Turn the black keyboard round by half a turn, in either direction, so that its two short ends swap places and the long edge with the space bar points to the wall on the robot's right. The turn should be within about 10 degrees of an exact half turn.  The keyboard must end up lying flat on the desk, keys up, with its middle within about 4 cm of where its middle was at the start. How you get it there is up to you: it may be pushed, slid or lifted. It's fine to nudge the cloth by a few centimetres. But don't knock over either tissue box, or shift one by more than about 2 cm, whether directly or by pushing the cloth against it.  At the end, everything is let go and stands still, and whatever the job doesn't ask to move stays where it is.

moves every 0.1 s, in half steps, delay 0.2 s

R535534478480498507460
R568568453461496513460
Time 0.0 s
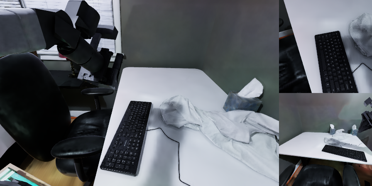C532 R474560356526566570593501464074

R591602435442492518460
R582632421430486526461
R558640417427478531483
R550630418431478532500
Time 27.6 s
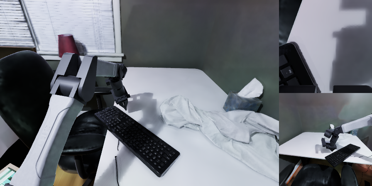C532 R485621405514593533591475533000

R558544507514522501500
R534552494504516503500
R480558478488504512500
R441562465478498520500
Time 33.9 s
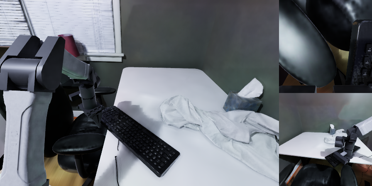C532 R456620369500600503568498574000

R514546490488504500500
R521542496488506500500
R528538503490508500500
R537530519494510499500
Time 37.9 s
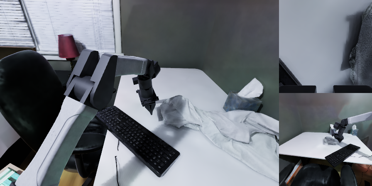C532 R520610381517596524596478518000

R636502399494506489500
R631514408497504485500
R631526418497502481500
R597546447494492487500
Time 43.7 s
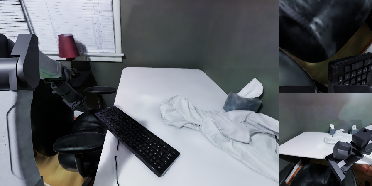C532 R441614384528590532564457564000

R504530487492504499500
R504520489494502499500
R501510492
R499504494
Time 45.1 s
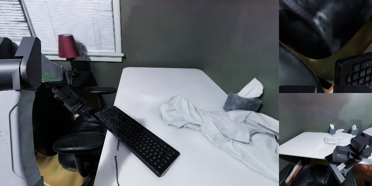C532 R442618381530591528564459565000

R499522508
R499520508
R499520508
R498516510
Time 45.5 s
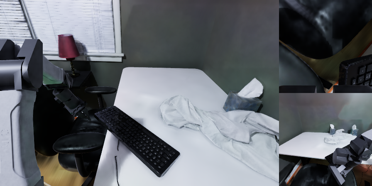C532 R442621381530591527564459565000

R498516512
R498518512
R498520510
R499522508
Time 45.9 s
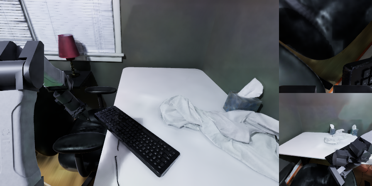C532 R442624381530591527564459565000

R501522508
R500520510
R500520512
R498514510
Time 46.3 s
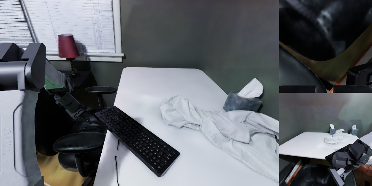C532 R442627381530591527564459565000

R502512513
R505510515
R509512520
R512510523
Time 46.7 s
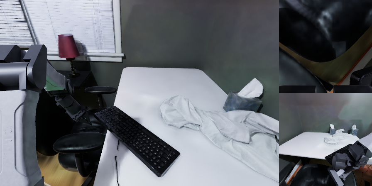C532 R442629381530591527564459565000

R515504527
R514498533
R511492539506496501500
R510488545508494501500
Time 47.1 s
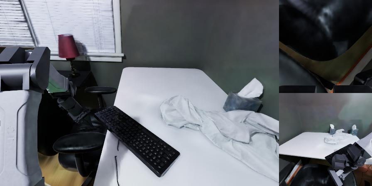C532 R444632381531592525565460565000

R510486547508494501500
R510486545508494503500
R510486545506494503500
R505488538506494503500
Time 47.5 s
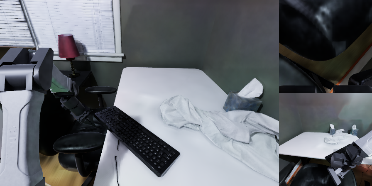C532 R446632383532591525565460564000

R503488537506494503500
R506488534504494503500
R507486538504494503500
R511486539504494503500
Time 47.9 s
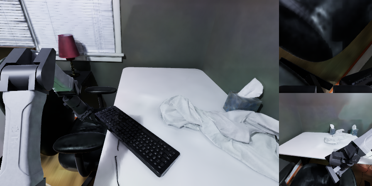C532 R448632385532591526565459564000

R512486535504494503500
R511486530502494502500
R509486530499494504500
R512486533501494504500
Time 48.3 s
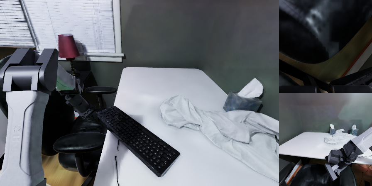C532 R450631388532591527565458563000

R512484533501494504500
R512482533501494504500
R514482533502494502500
R514480535502494502500
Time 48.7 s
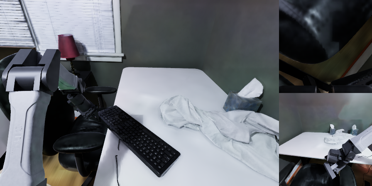C532 R451631389532591527565459563000

R514480535502492502500
R514478533502492502500
R514478533502492502500
R514478533502494502500
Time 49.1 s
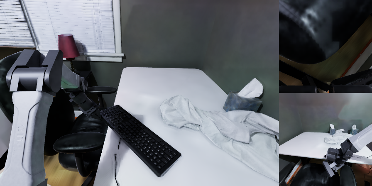C532 R453631391532591527566459563000

R513480531502494502500
R509480528502494502500
R504482523502492502500
R502482521502492502500
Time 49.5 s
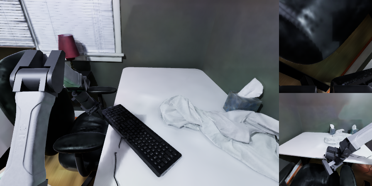C532 R455630393532591527566459563000

R502482521502492502500
R502482521502494502500
R502484521504494503500
R501488516
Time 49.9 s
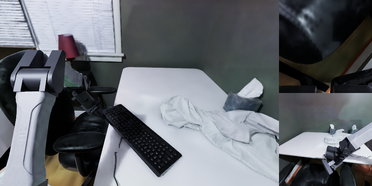C532 R455629394531591526565459564000

R499496508
R497498506
R497498506
R497498506
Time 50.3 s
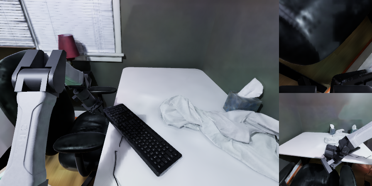C532 R456628395531591527564459565000

R497498506
R497498504
R497498504
R499496504
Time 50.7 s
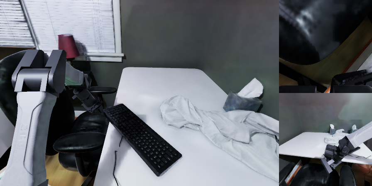C532 R456628395531591527563459566000

R499496504
R497496504
R499496504
R499498504
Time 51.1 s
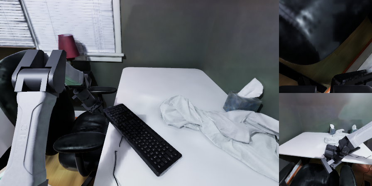C532 R456628395531591527563459566000

R499496504
R499496504
R499496504
R499498504
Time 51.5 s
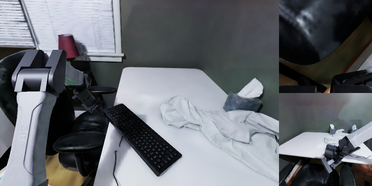C532 R456628395530591527563459566000

R499496504
R499498504
hold
hold
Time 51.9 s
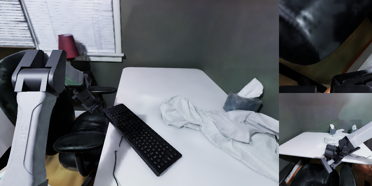C532 R456628395530591528563459566000

hold
hold
hold
hold
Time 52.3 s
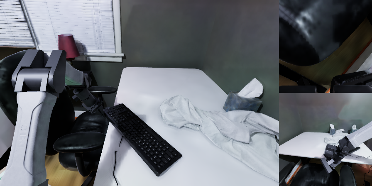C532 R456628396530591528564459565000

hold
hold
hold
hold
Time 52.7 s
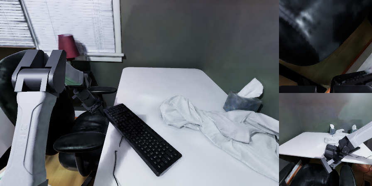C532 R456628396530591528564459565000

hold
hold
hold
hold
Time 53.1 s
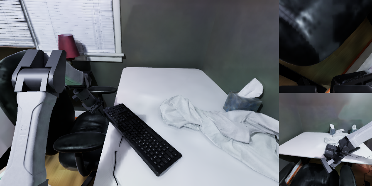C532 R456628396530591528564459565000

hold
hold
hold
hold
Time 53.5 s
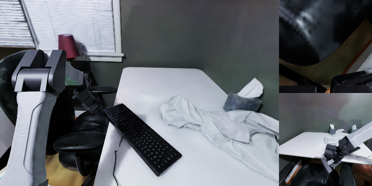C532 R456628396530591528564459565000

hold
hold
hold
hold
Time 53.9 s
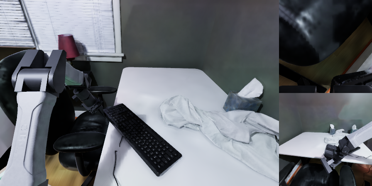C532 R456628396530591528564459565000

hold
hold
hold
hold
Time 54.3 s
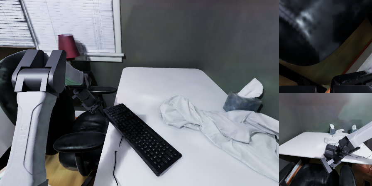C532 R456628396530591528564459565000

hold
hold
hold
hold
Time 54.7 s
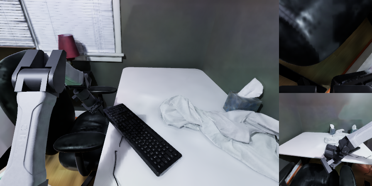C532 R455628396530591528564459565000

hold
hold
hold
hold
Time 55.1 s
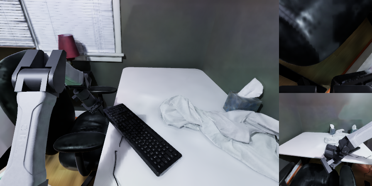C532 R455628396530591528564459565000

hold
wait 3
R501500496
R501500496
R501500496
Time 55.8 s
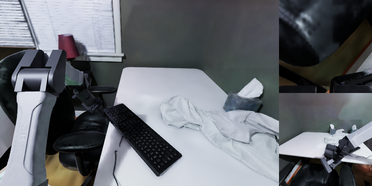C532 R455628396530591529564458565000

R501500496
R501500496
R501500494
R501500494
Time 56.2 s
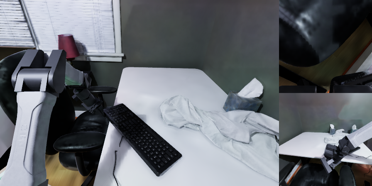C532 R455628396530591529564458565000

R501500494
R501502494
R501506492
R501506492
